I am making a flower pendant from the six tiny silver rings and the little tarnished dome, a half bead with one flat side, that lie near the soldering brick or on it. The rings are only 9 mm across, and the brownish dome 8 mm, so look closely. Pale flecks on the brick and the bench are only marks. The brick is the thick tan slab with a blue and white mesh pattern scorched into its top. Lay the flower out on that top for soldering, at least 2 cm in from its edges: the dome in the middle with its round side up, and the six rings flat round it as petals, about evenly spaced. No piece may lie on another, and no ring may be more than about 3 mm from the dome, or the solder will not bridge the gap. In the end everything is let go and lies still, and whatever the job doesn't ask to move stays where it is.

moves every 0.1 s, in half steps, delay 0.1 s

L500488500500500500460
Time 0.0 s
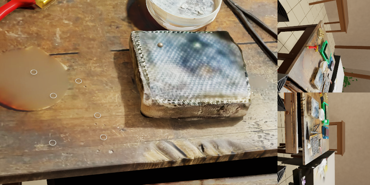C549 R623621290485525595599501516095e595663198 L409624341556528578582499442095e390649227

L500476500500500500460
L498476501500500500460
L498488501500500500460
L498496501500500500460
L498500501500500500469
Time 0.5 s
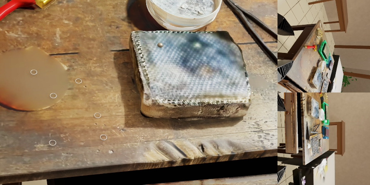C549 R623621290485525595599501516095e595663198 L409620341556527578581498442044e388648229

L500500500500500500481
L500500500500500500493
hold
hold
hold
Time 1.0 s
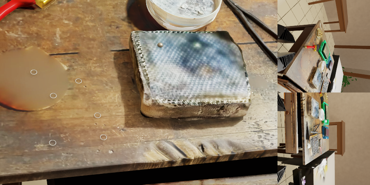C549 R623621290485525595599501516095e595663198 L409620341556527578581499442019e388647229

L501500502e498498501
L499496507e492492507
L499490518499502503500e481484516
L498486527499504503500e470476527
L500482537497506503500e465468536
L499478546497506503500e460460544
L505478554497508503500e459454553
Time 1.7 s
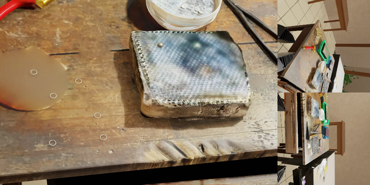C549 R623621290485525595599501516095e595663198 L408616347558529576580500439019e382642235

L509476565495508504500e459448564
L517476573493508505500e459440575
L526476580493510505500e463436584
L535478587491510506500e471432594
L549482595491510506500e479430603
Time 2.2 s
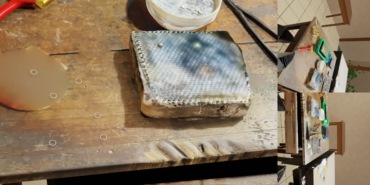C549 R623621290485525595599501516095e595663198 L413609365562535570575500434019e372627254

L561488598490512506500e490428610
L571496601488512507500e503428615
L584502602489510509500e516430621
L597510601487510510500e532434621
L610518596487510510500e545438622
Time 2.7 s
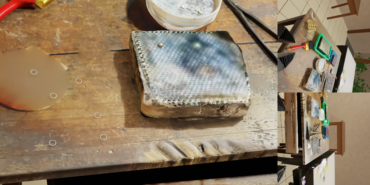C549 R623621290485525595599501516095e595663198 L431607391566546560568499427019e373610282

L618526590487510512500e559444619
L631538583487510512500e572454615
L638544574487510512500e585460608
L640552562487510512500e594468600
L642560553488508513500e601476591
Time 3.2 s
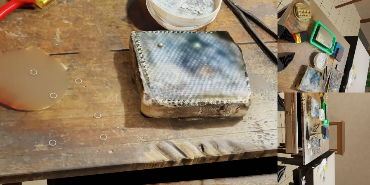C549 R623621290485525595599501516095e595663198 L464615412565558548561497421019e390596312

L643564539490508513500e606484580
L642566527490508513500e608490569
L635568519492506512500e609496557
L630568508494506513500e608502547
L620566499494506513500e601506537
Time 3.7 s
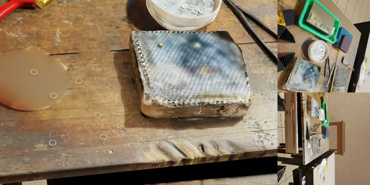C549 R623621290485525595599501516095e595663198 L501630420561569539556498417019e417593330

L613560491494506511500e597506527
L599554488495504509500e585508519
L584548488497504508500e574510511
L570542487499504507500e561510508
L555534486500502504500e549508504
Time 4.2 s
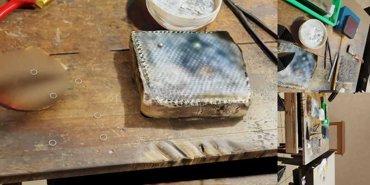C549 R623621290485525595599501516095e595663198 L527644417557575533551499414019e439594336

L539524489499502503500e535506501
L520514496e524504501
L508506499e513502499
hold
hold
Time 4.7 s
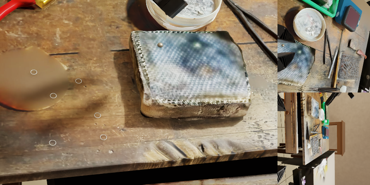C549 R623621290485525595599501516095e595663198 L534648415556576532550500414019e446596337

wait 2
L500530504e503514503
L502588510e501546508
L499610507e501556508
L497570499e501534504
L499516498
hold
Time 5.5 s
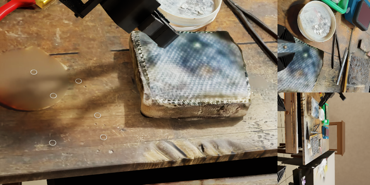C549 R623621290485525595599501516095e595663198 L534663417556576532550499414019e446604338

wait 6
L498502501
L500508500
L500510500
L500512500
L500512500
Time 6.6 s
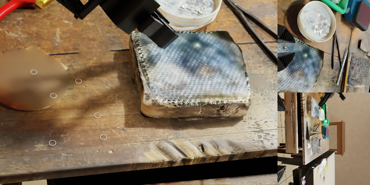C549 R623621290485525595599501516095e595663198 L534664417556576533550500414019e445604338

L499514498
L499514498
L500512500
L500512500
L499514498
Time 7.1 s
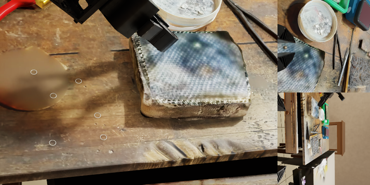C549 R623621290485525595599501516095e595663198 L534666417556576533550500414019e445605338

L499514498
L497512499
L496512500
L497510499
L499508498
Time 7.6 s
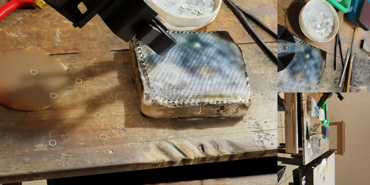C549 R623621290485525595599501516095e595663198 L534668417556576533550500414019e445606338

L499506498
L499506498
L499506498
L499506498
L499504498
L499504498
L499504498
L499504498
L499504498
L499504498
L499504498
L499504498499500503488
L499504498499500503488
L498504501501500502491
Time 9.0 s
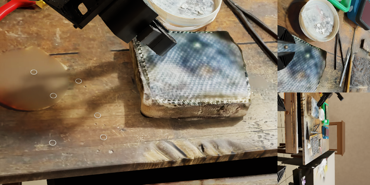C549 R623621290485525595599501516095e595663198 L535668416556576532550500413013e445606338

L495504504
L493502503
L493502503
L493502503
L493498503
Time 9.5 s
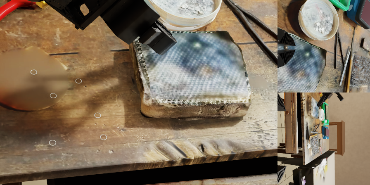C549 R623621290485525595599501516095e595663198 L535668416556576532550500413007e445606338

L493494503
L494486502
L497476503
L500476504
L504480505
L505488502
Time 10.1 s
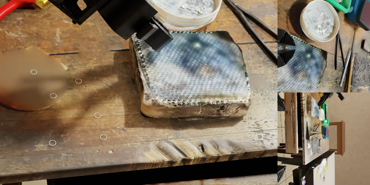C549 R623621290485525595599501516095e595663198 L533666416555577532550500414007e445604338

L505488502
L503488503
L503488503
L503490501
L503492501
L503496501
hold
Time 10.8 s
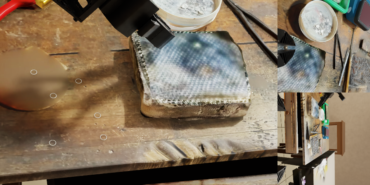C549 R623621290485525595599501516095e595663198 L534665417555577533550500414007e446604338

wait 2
L524500490e515502500
L570504470e545506499
L583508460e553510498
L548508474e530508499
L506504498
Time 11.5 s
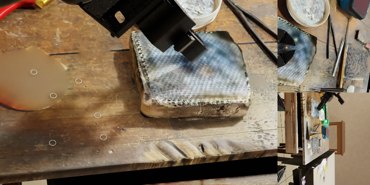C549 R623621290485525595599501516095e595663198 L546665411556576532550500413007e452605338

L495504504
L496504501
L496504501
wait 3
L498504501
L498506501
L498508501
L500510500
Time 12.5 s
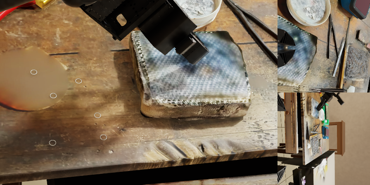C549 R623621290485525595599501516095e595663198 L546666412556577533550500414007e453606338

L500508500
L499506498
hold
hold
hold
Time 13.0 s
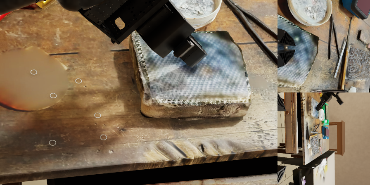C549 R623621290485525595599501516095e595663198 L545667412555577533550500414007e452606338

hold
hold
L502500499500500500513
L500500500500500500513
L500500500500500500510
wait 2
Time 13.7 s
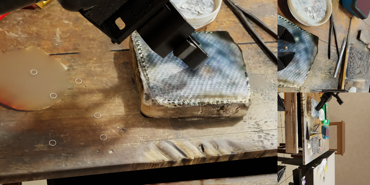C549 R623621290485525595599501516095e595663198 L545667412555577533550500414018e452606338

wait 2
L500496500
L500492500
L500480500
L500470500
L503466501
L503470501
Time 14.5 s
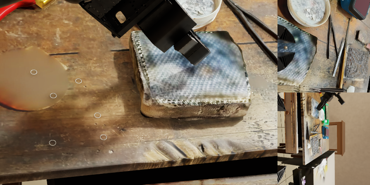C549 R623621290485525595599501516095e595663198 L545664411555577533550501414019e452605338

L503482501
L503490501
L502496499
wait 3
L488500503e489500500
L454508510e458506504
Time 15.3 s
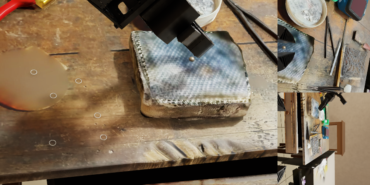C549 R623621290485525595599501516095e595663198 L545661412555577533550500414019e451603337

L408520518499502498500e417514503
L369534516499504498500e384522497
L346542504e365524486
L342546484499506503500e361524470
L351544468499508503500e367524459
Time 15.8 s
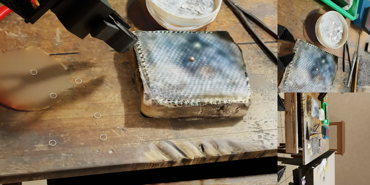C549 R623621290485525595599501516095e595663198 L517667414557576531548500412019e428607336

L371538457498506501500e384520452
L401530458e408516455
L442520469500504500500e447510470
L481510484e480504487
L498504494
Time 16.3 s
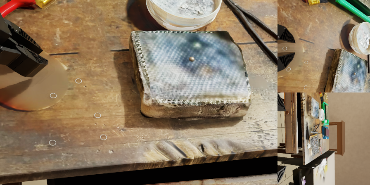C549 R623621290485525595599501516095e595663198 L491674407558576529545500411019e405611326

L499504498
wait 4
L500504500
L500506500
L500510500
L500510500
L500510500
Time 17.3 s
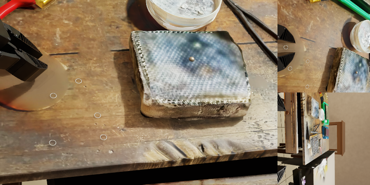C549 R623621290485525595599501516095e595663198 L491675406558576528544500410019e404611326

L501508502
L499508503
L498508501
L498506501
L498504501
